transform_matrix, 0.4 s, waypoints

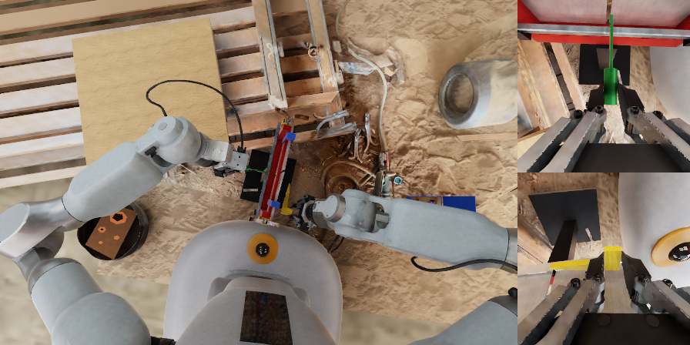R 230 -63 319, -7 33 -94, -98 16 13, 19. L 341 98 335, -4 -41 -91, -100 8 0, 16. Camera 258 37 1233, 8 1 -100, 13 -99 0
right matrix: -0.193 -0.979 -0.070 0.230 -0.930 0.159 0.332 -0.063 -0.314 0.129 -0.941 0.319; gripper: 0.019
left matrix: -0.075 -0.997 -0.036 0.341 -0.908 0.083 -0.412 0.098 0.413 0.002 -0.911 0.335; gripper: 0.016

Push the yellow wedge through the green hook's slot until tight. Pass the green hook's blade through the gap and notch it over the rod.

right matrix: -0.164 -0.983 -0.084 0.228 -0.934 0.128 0.333 -0.048 -0.317 0.133 -0.939 0.325; gripper: 0.000
left matrix: -0.066 -0.997 -0.031 0.342 -0.909 0.073 -0.411 0.090 0.412 0.001 -0.911 0.337; gripper: 0.000
